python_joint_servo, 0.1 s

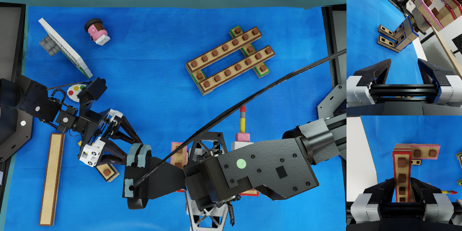R joints 20 20 -27 1 98 23, -158 -45 227, -2 -2 -100, 100 -5 -2, 31. L joints 1 10 65 28 -66 -52, -83 97 92, -41 -90 -17, -70 19 68, 58. Camera -163 15 770, 23 -1 -97, 0 -100 1
right.servo_j([0.348, 0.350, -0.477, 0.019, 1.703, 0.401])
right.gripper.move(0.031)
left.servo_j([0.018, 0.168, 1.128, 0.489, -1.148, -0.911])
left.gripper.move(0.058)

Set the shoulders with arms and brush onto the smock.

right.servo_j([0.335, 0.349, -0.453, 0.011, 1.680, 0.392])
right.gripper.move(0.000)
